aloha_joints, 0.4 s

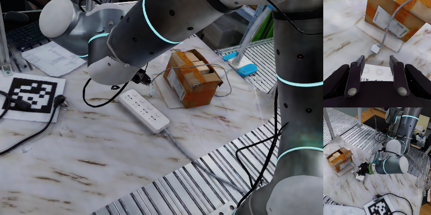R joints 33 -32 -10 115 -44 30 123, 596 -54 114, 7 -71 -70, -93 -30 22, 47. Camera -21 472 794, 49 -53 -70, -55 -81 23
[0.581, -0.558, -0.173, 1.999, -0.775, 0.517, 2.149, 0.50]

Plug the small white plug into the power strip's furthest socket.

[0.629, -0.704, -0.215, 1.864, -0.733, 0.411, 2.299, 0.50]
